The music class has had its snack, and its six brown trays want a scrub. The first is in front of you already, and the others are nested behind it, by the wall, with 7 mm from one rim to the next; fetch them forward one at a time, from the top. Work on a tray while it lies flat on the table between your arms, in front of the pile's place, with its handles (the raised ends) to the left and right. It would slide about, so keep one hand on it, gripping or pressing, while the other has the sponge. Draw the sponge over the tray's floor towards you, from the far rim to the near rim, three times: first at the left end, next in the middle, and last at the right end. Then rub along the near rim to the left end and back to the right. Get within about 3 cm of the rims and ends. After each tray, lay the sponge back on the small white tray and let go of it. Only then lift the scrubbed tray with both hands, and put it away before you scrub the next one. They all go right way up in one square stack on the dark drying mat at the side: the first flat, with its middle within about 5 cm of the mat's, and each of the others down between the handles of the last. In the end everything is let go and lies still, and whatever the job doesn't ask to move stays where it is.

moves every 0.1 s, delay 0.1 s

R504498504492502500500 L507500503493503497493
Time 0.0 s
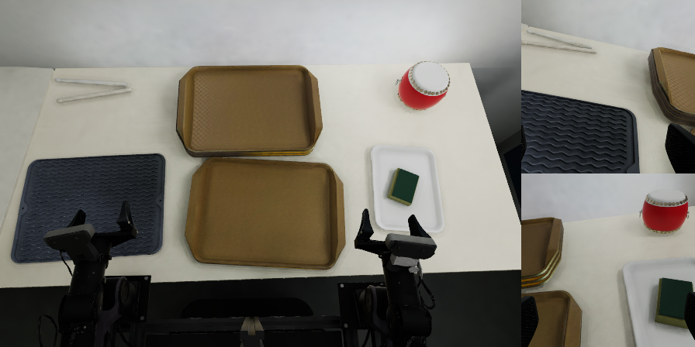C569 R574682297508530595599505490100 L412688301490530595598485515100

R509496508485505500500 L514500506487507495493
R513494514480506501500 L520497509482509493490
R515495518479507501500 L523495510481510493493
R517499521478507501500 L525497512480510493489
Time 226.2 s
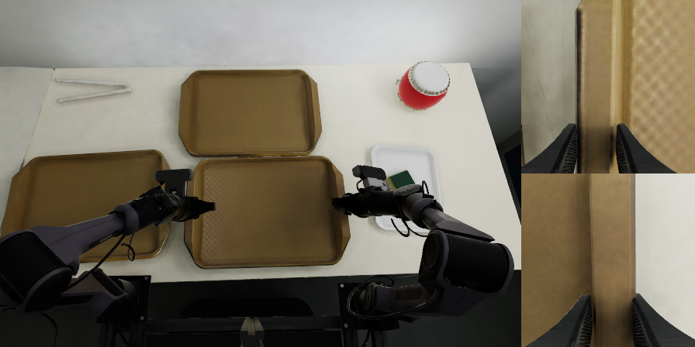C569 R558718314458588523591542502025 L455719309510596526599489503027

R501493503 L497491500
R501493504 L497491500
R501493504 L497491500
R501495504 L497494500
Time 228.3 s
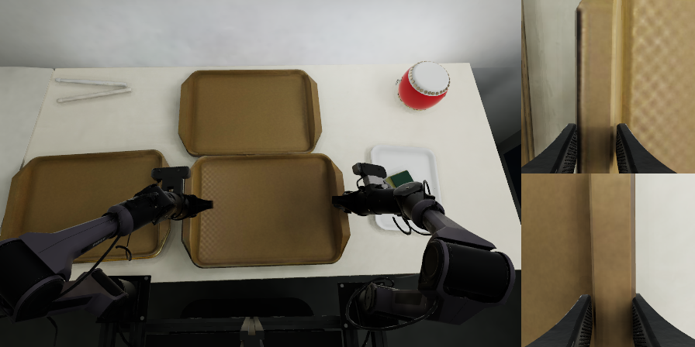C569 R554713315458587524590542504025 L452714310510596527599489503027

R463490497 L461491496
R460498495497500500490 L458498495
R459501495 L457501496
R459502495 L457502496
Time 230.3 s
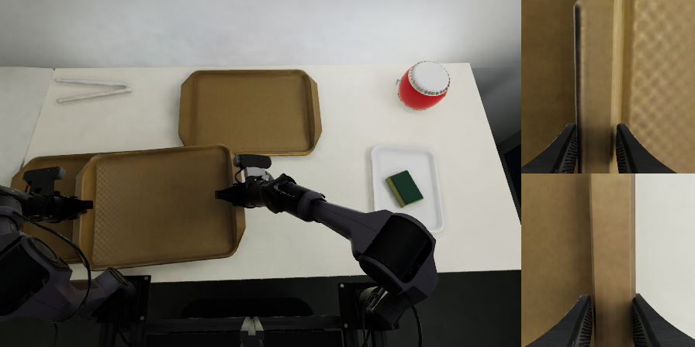C569 R484709318458587527591540512025 L382712306513596525598485509027

R460504488492505498490 L452500505502503503490
R461504489492505498490 L452500505502503503490
R461504489492505498490 L452501506502503503490
R462504490492505498490 L453501506502503503490
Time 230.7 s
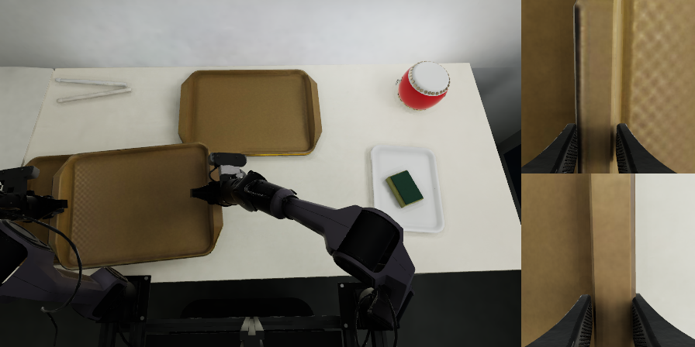C569 R469709319458587526591541512025 L367712307513596526598484509027

R462504490493505498490 L453501506501503503490
R462503491493505498490 L453501507501503504490
R462503491493505498490 L453501507501503504490
R462502492493505498490 L453501508501503503490
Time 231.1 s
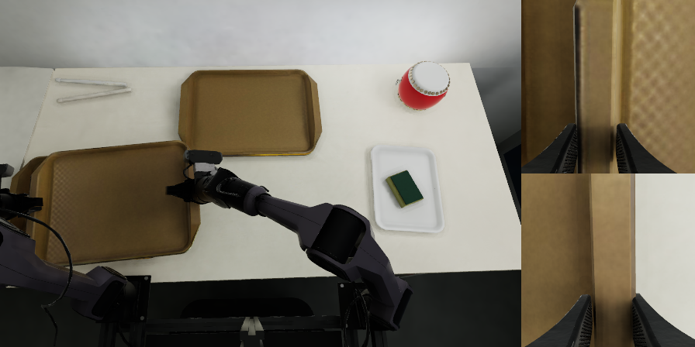C569 R455709321457587526590541513025 L353712308513596526598484509027

R462502492493505498490 L453501508501503503490
R476503490493505497490 L467501507501503503490
R480505490493505497490 L471504506501503503490
R481506491493505497490 L472505507501503503490
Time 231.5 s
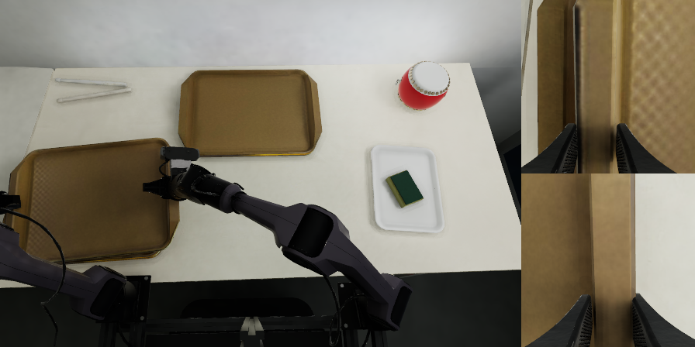C569 R443709322458587526591540513025 L342712309513596526598484510027

R481507491493505498490 L471506507501503504490
R489507489493505498490 L480504506501503504490
R497511487493506498490 L487508506501503504490
R501514487493506498490 L492512506501504504490
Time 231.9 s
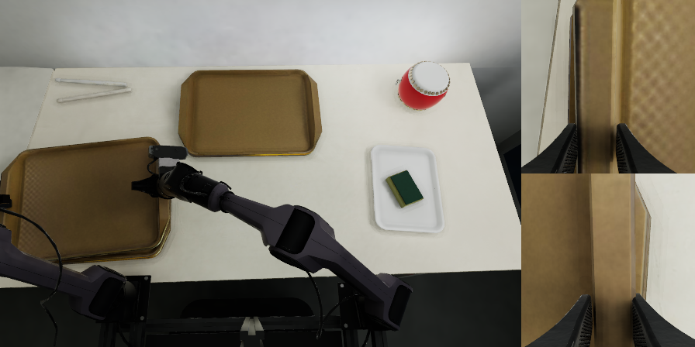C569 R437711323458587526591540513025 L336714310513596526598484510027

R502516488493506498490 L492514506501504504490
R501516489493505498490 L492513506501503504490
R502516489493505498490 L493513506501503504490
R502515489494505498490 L494512506501503504490
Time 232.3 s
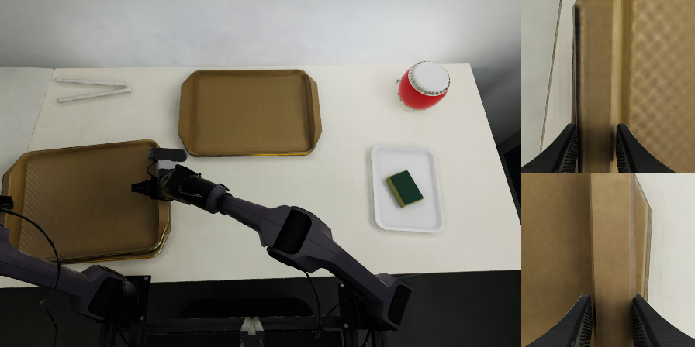C569 R437714323458587525591540513025 L335717310513596526598484510027

R502515489494505498490 L494512506501503504490
R503516489494505498490 L494513507501503504490
R504513490494505498490 L495511506501503504490
R504511490494505498490 L496509506502503504490
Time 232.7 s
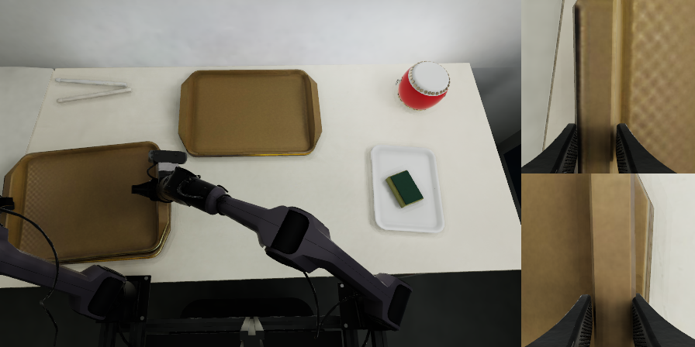C569 R436716322458587525591541512025 L334719310513596526598484510027

R504509489494504497490 L496507506502503503490
R505508489494504497490 L497506507501503503490
R505507490494504497490 L497506507501503503490
R505507490494504497490 L497506507501503503490
R505507491494504498490 L497505506501502503490
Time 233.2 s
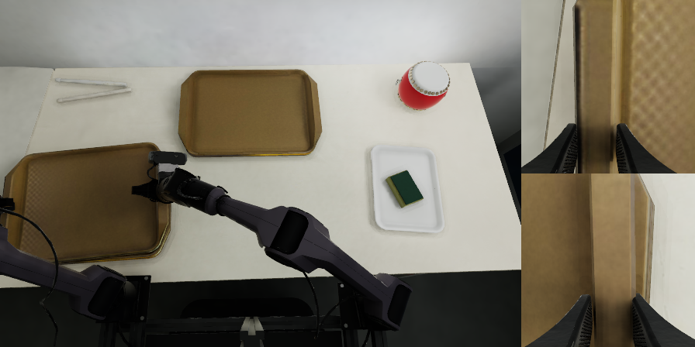C569 R436717322458587525591540511025 L334720310513596526598484509027

R504506492495504498490 L497503505501502503490
R504504494496503498490 L497501503501501503490
R503503497497502499490 L497499502
R502502499 L496498502
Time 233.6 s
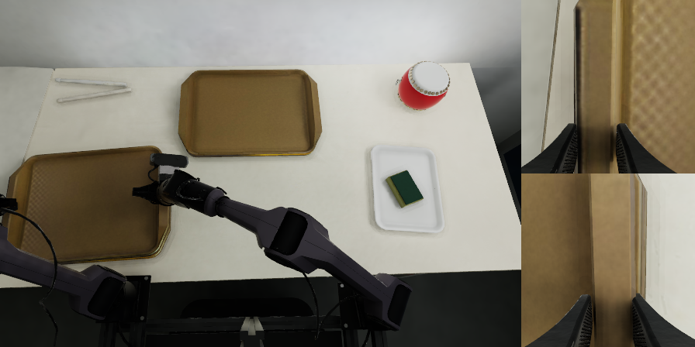C569 R437718320460589523591540508025 L335721310513596526599485507027

R502501499 L497498502
L497498501
L497498501
L497498500
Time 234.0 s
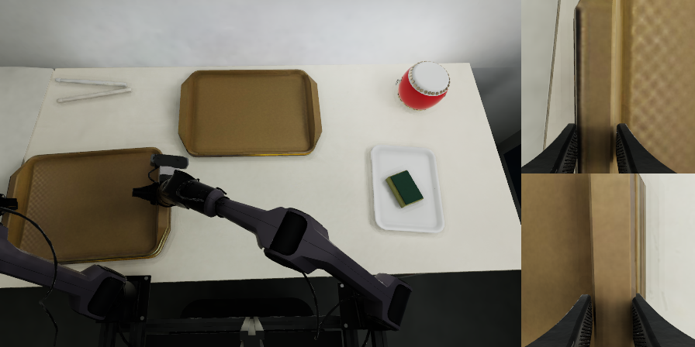C569 R437718320460589522591540506025 L335721311513596526599485506027

L497498500
L498498500
L498498500
L498499500
L498499500
L498499500
L498499500
L498499501
R500500500501500499522 L498499501500500500520
R500500501501500499522 L498499501500500500520
R500500500500500500517 L499499500500500500516
L506501499
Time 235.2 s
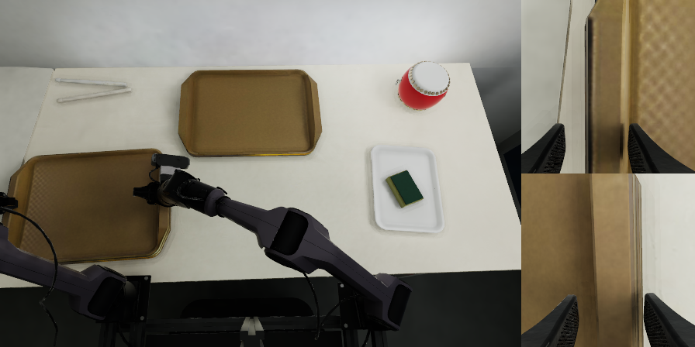C569 R437718320460589522592540505045 L332720312508596528599490507046

R498501500 L508502498499500496500
R498502499 L507502498499500496500
R498502499 L507502498499500496500
R502488500 L506488499499500497500
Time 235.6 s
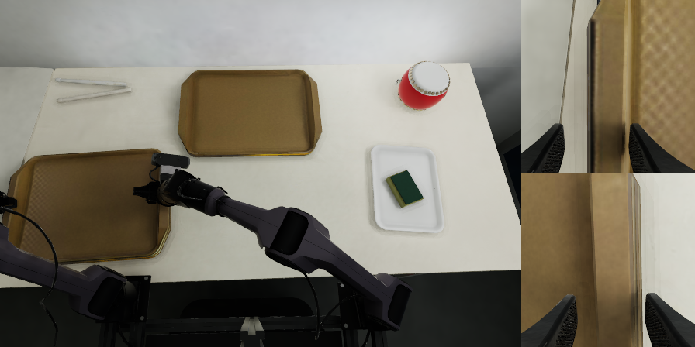C569 R437717320460589522592540505046 L333720312509596527599488506046

R506475501 L504474499
R517473507501499498500 L511471506
R527477513501500496500 L520475513500500502500
R535490519501501494500 L529486519
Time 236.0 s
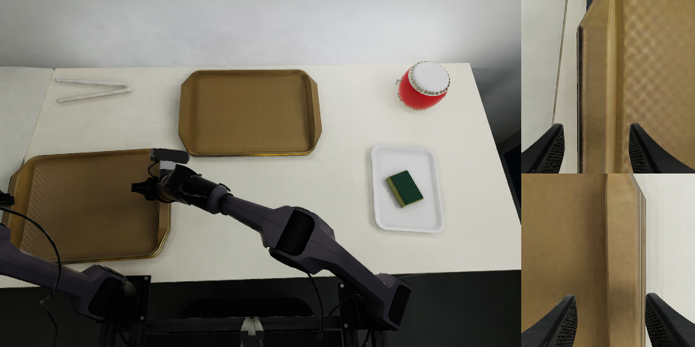C569 R440709322459588524591540507046 L336712313510596528599488507046

R538499522500501493500 L535495521500500502500
R539503522500501492500 L534500522
R539502523501500492500 L532500523501499504500
R539501522501500493500 L531499523501499504500
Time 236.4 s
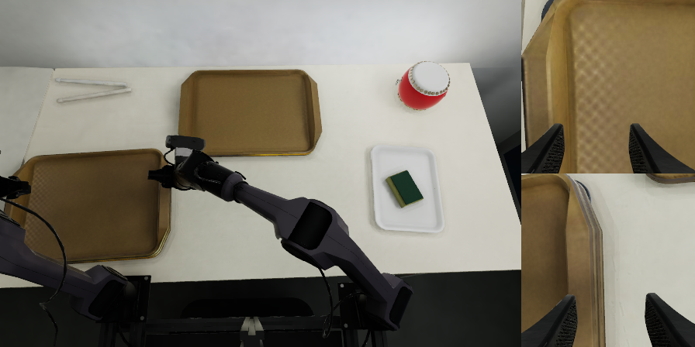C569 R452707329465590525594534506046 L349710320510596527599488505046

R539500522501500493500 L531499523501499504500
R539500522501500493500 L531499523501499504500
R539500522501500493500 L531499523501499504500
R539501522501500493500 L531499523501499504500
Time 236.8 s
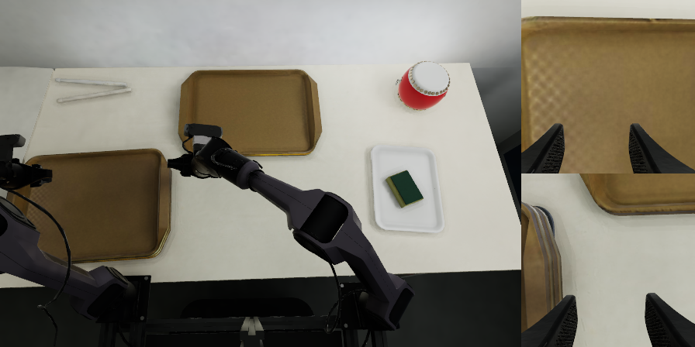C569 R464706337471592527596529506046 L361709328508596528600491504046

R539501522501501493500 L530499523501499504500
R539501522501501493500 L530499523501499504500
R539501522501500493500 L530499523501499504500
R539500522501500493500 L531499523502499504500
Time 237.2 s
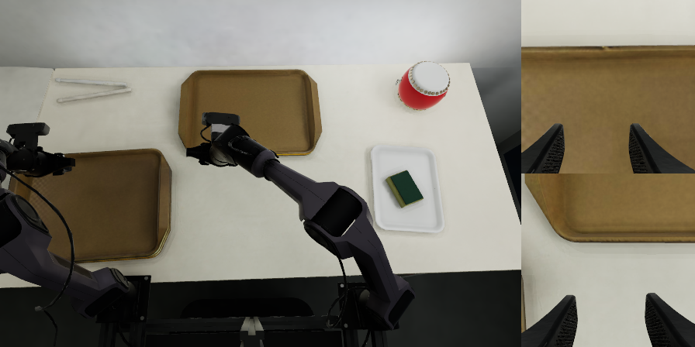C569 R476705345476593529597523506046 L372708336505596529600494503046

R539500522501500493500 L531499523502498504500
R539500521501500493500 L530498523502498504500
R539500521500500493500 L530498523502499504500
R539500521500501493500 L530497524502499504500
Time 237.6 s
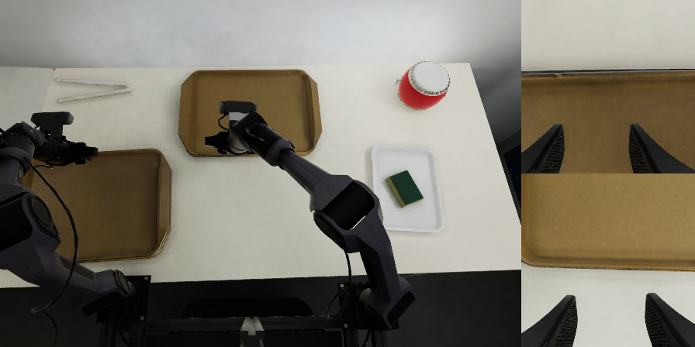C569 R487704353481593531598517506046 L384708343502595530600496503046

R539500521500501493500 L530497525502499504500
R538499521501501493500 L530495527503499504500
R538498522501500493500 L529495528503499505500
R537497522501500493500 L529497528503499504500
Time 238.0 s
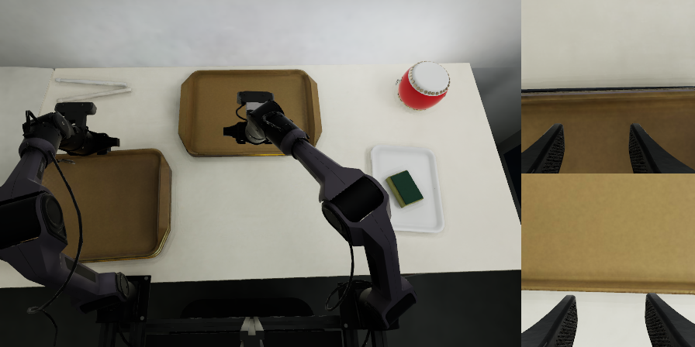C569 R500704360488594531599511505046 L396706350500595530600499503046

R537496523501500494500 L529498528503499504500
R537497523501500494500 L530498529503499504500
R537499523501501493500 L530497529503500504500
R537500523501501493500 L531497528502500504500
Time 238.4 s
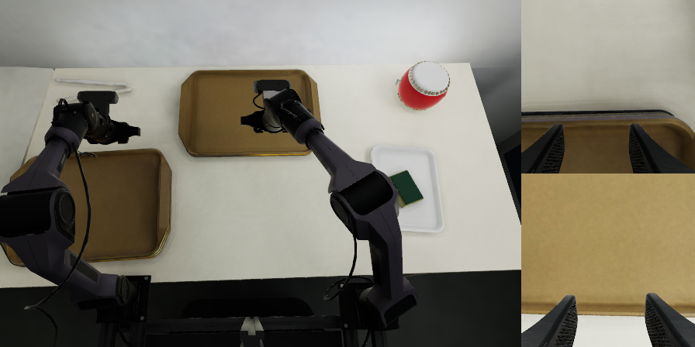C569 R512702368493594534600505505046 L408705358496594533600503503046

R537502522500501493500 L531498526501500503500
R537503522500500493500 L531499525501499503500
R537504522500500493500 L531499525501499503500
R537503522500501493500 L531498525501499503500
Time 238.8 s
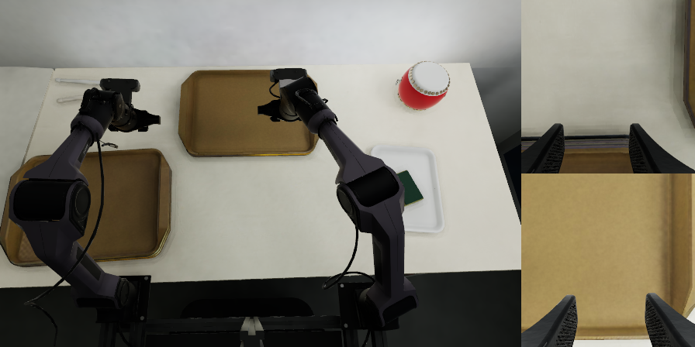C569 R523700375499593536600499505046 L419704366494594534600506503046

R537503522500501493500 L532498525501500503500
R538503522499501493500 L532498524501500504500
R538503522499501494500 L532499524501500504500
R526504514499500495500 L520500516
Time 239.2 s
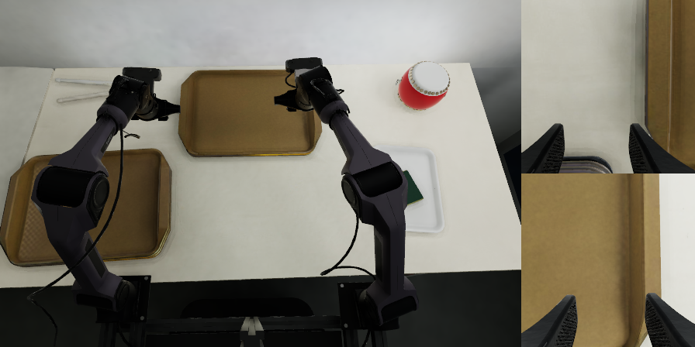C569 R535699383505592538600493504046 L431703374491593535600509502046

R523504512499500496500 L517500515
R521504512499500496500 L517500515
R521504512499500496500 L517499516501499503500
R517505507498501496500 L512500511
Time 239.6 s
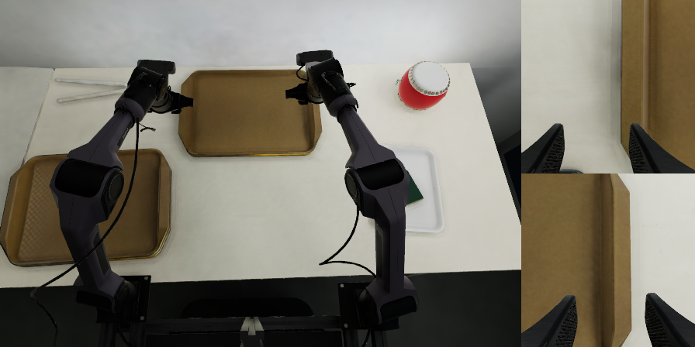C569 R542699388508592539599490504046 L438703378490593536599510502046

R511506503498501497500 L510500509
R504506499 L508501509
R502506499 L508501509
R502506499 L507501508
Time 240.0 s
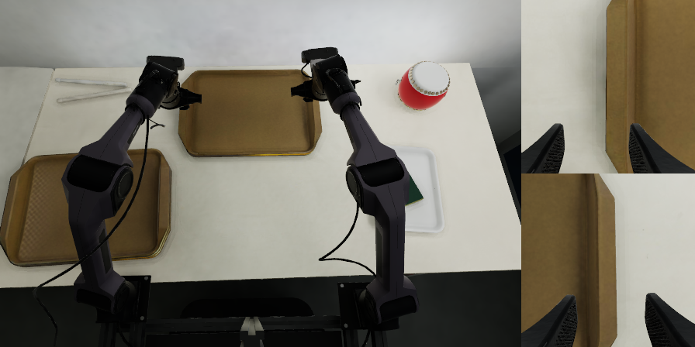C569 R544699389510592539599488503046 L442702381489593536599511502046

R502506498 L506500507
R502505498 L506500507
R501504499 L506500507501500502500
R501503499 L506501507
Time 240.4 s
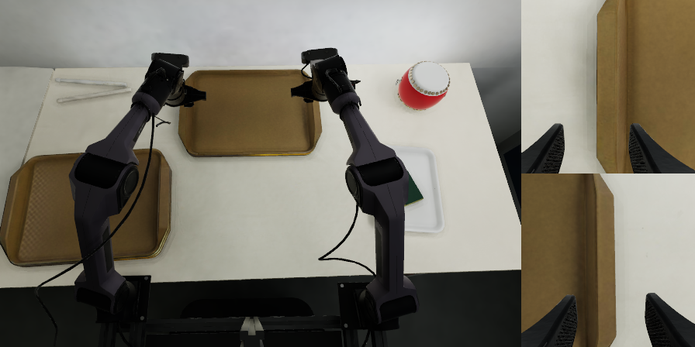C569 R544700389510592538599487503046 L444702382489593536599511502046

L503501505
L501502503
L499501502
L499501502
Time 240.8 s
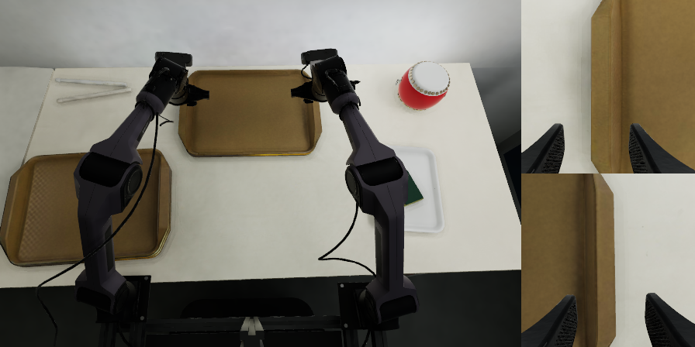C569 R544700388511592537599487503046 L445702383488593536599512502046

L498501502
L499501503
L499501502
hold
hold
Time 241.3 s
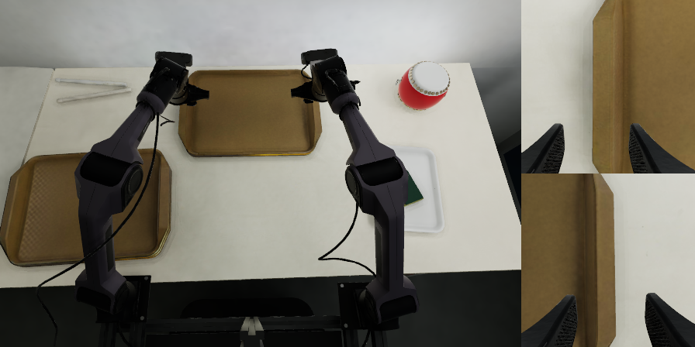C569 R544700388511592537599487503046 L445702384487592537599513502046

hold
R500511505 L500511506
R500523511 L499522512
R500532516 L498530517
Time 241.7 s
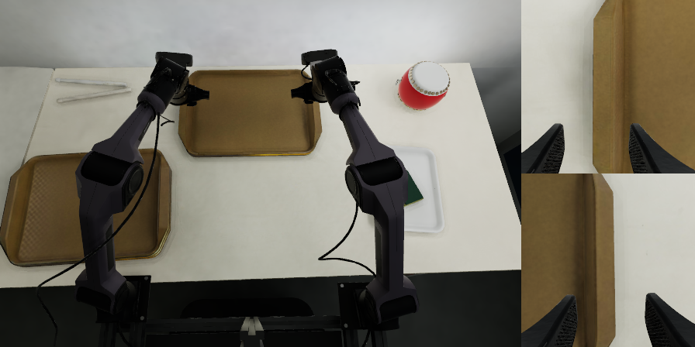C569 R545703389511593536599487503046 L445705384487593536599513502046

R500533520 L497531520
R499531520503500501500 L496530520
R499529520503500501500 L494529520
R499530516503500501500 L494531515
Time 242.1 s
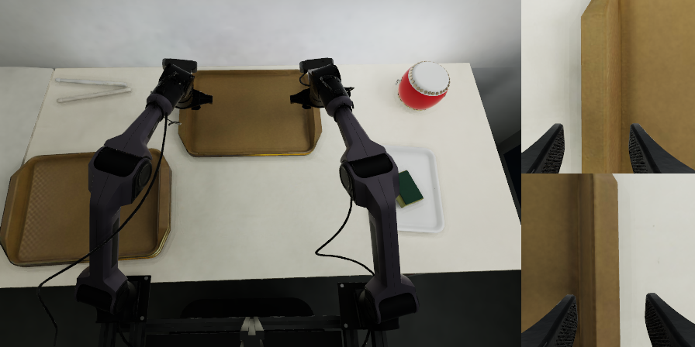C569 R546716393512593535599486503046 L445717389487593535599514501046

R500530512503499501500 L495530511
R499520509503499501500 L496521507
R499510506503500501500 L497512504
R498502504 L497505502
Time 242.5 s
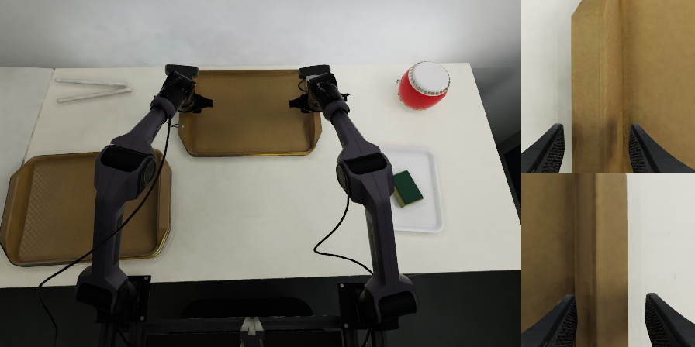C569 R546725395511593536599487504046 L445725391487592536599513501046

R498499504 L496502502
R498498504 L496501502
R498498503 L496502501
R498498503 L497501501
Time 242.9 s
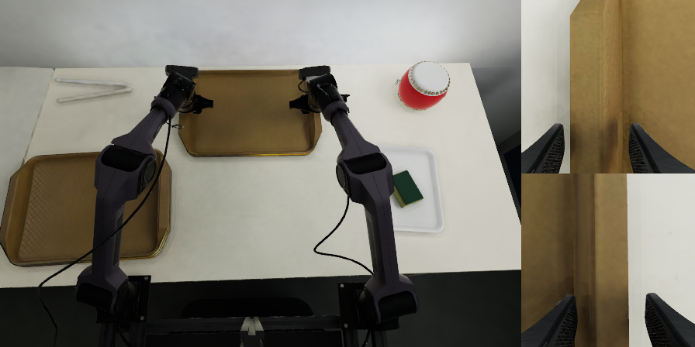C569 R546725395511593536599487504046 L445725391487592536599513502046

R498499502 L497501501
hold
hold
hold
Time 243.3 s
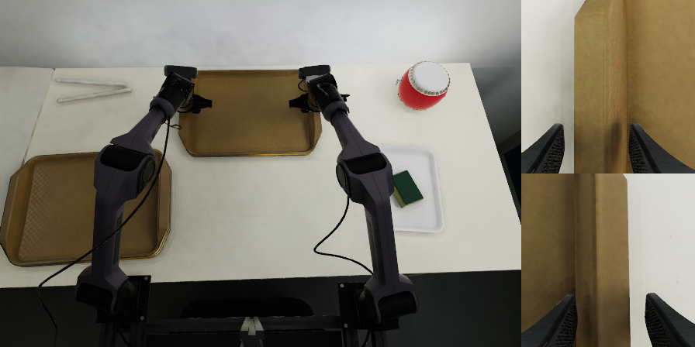C569 R546724396511592537599487503046 L444725392487592537599513502046

R499500500500500500460 L501500500500500500460
R499500500500500500460 L501499500500500500460
R500500500500500500470 L501499500500500500470
R500500500500500500472 L500499500500500501471
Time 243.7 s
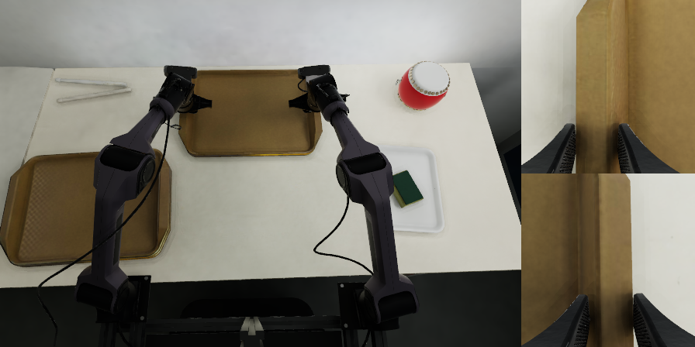C569 R546724396511592537599487503029 L444725392487592537599513502030

R500500500500500500472 L500499500500500501471
R500500500500500500472 L500500500500500500471
R501495500 L499494500
R501490500 L499490500
R501474499 L500474499
R501459499 L500459499
R500462499 L500462500
R501470501 L500470501
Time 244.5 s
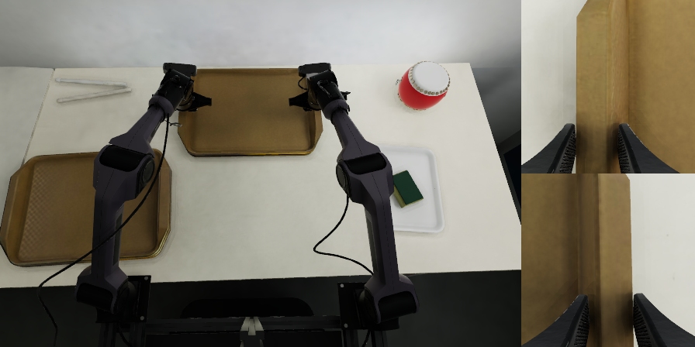C569 R546719395511593536599487503029 L444719391487593535599513502030

R501481502 L501482500
R501487501 L501488500
R501488501 L501489500
R501488501 L501489500
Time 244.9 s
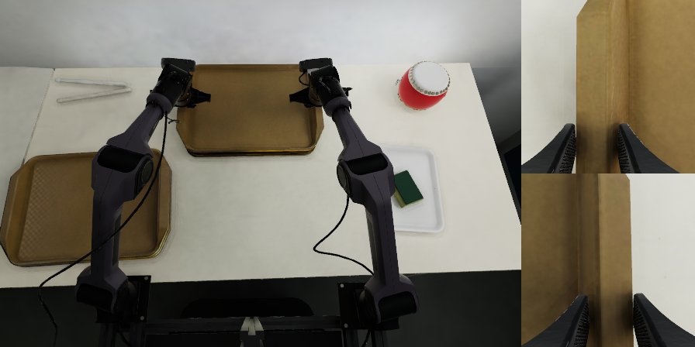C569 R546717396511593536599487503029 L444718392487592536599513502030

R501489501 L501490501
R501491501 L500491501
R501494501 L500495501
R501497501
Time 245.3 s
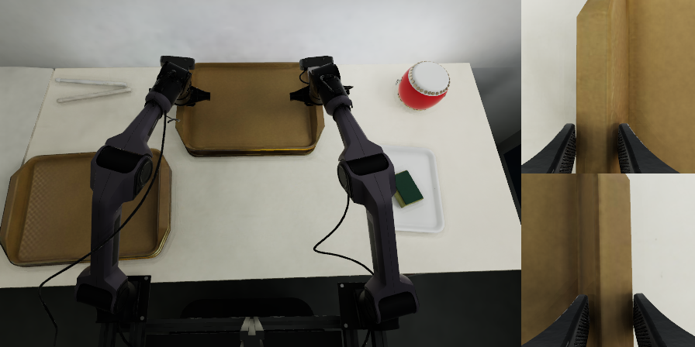C569 R546715396511592537599487503029 L444715391487592536599513502030

hold
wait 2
R503501487 L503502486
R505502472 L505504472
R506504463 L506506462
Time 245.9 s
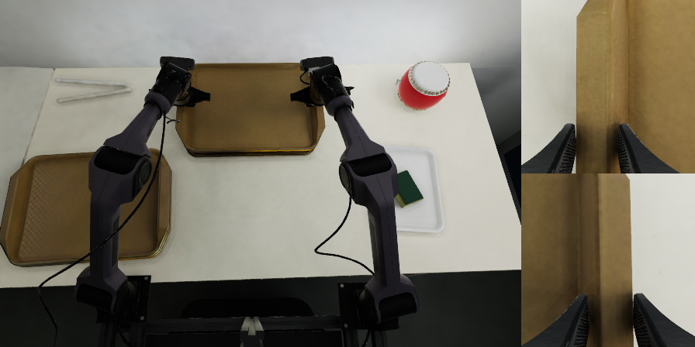C569 R546714391510593536599488503029 L445715387487593535599513502030

R506505461 L505506461
R505505461 L505506461
R505505460 L504505461
R505506460 L504506460
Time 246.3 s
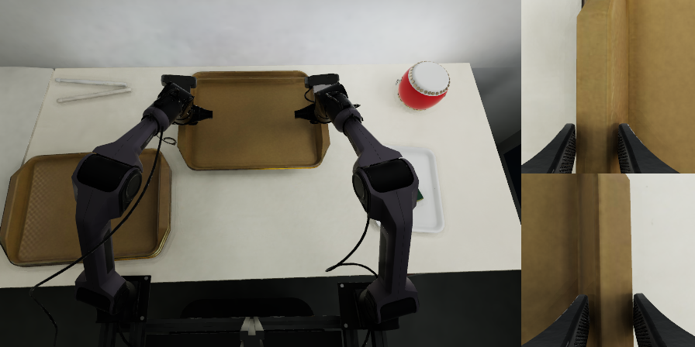C569 R549714377511592537599487503029 L447715373488593536599512502030

R505506459500500500490 L504506460
R505507458 L504507459
R506507457 L504507459
R506507457 L504507459
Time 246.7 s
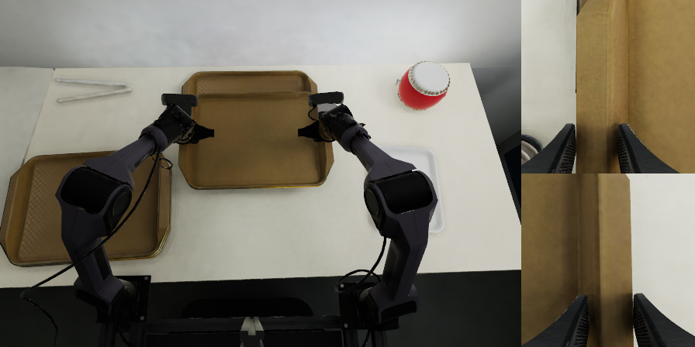C569 R550715363510592537599487503029 L449716358488592536599512503030

R506508456 L504507458499501501490
R506508456 L504507458
R506508456 L503508457
R506508456 L503508456
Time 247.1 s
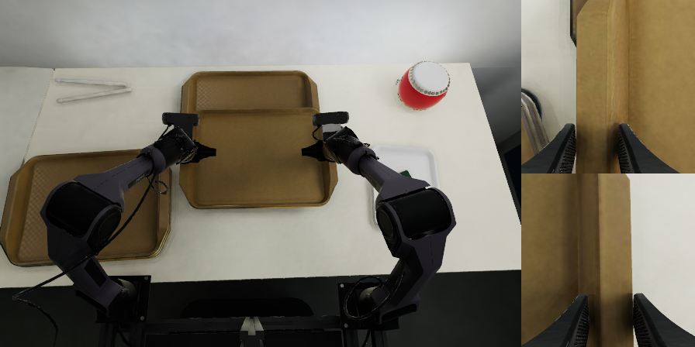C569 R552715349510592538599488503029 L450716345488592537599512503030

R507509455 L503508455
R507509455 L503508455
R507509454 L502509455
R507509454 L502509455
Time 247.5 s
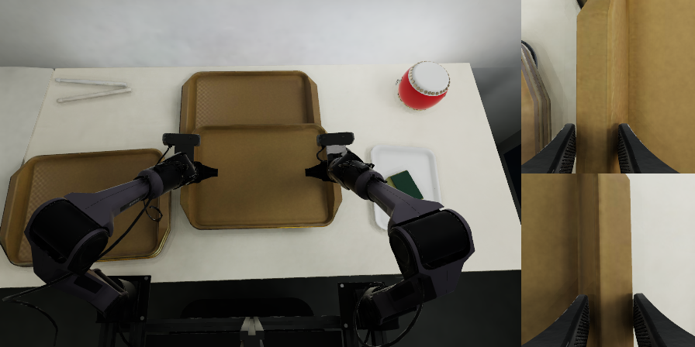C569 R554715335510592539599488503029 L452716331488592537599512503030

R507509454497500499490 L502509454
R507509454497500499490 L502508454
R507509453497501499490 L502508454498500503490
R507512455 L500510457498501503490
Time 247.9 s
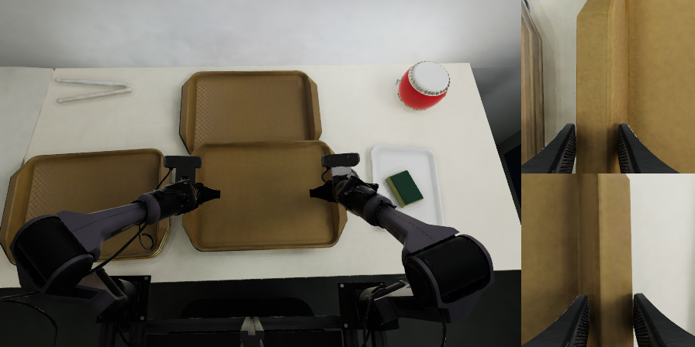C569 R556716321511592539599487503029 L454717317489592537599511503030

R506514460 L499511462499500503490
R505513468 L498511470499501503490
R503516482 L497515483499501503490
R502519491 L495518494499501503490
